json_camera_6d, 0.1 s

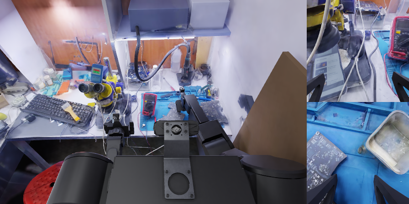R 181 37 1123, -6 28 96, 98 -16 11, 54. L -170 103 950, -1 -47 88, 100 -3 -1, 99. Camera 865, -2 -69 -73
{"right": {"position": [0.181, 0.037, 1.123], "rotation": [-0.186, -0.947, 0.261, 0.981, -0.163, 0.109], "gripper": 0.054}, "left": {"position": [-0.170, 0.103, 0.950], "rotation": [-0.029, -0.883, -0.469, 1.000, -0.028, -0.008], "gripper": 0.099}}

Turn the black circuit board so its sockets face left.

{"right": {"position": [0.180, 0.034, 1.122], "rotation": [-0.189, -0.949, 0.251, 0.979, -0.164, 0.117], "gripper": 0.055}, "left": {"position": [-0.170, 0.103, 0.950], "rotation": [-0.029, -0.882, -0.469, 1.000, -0.028, -0.008], "gripper": 0.099}}
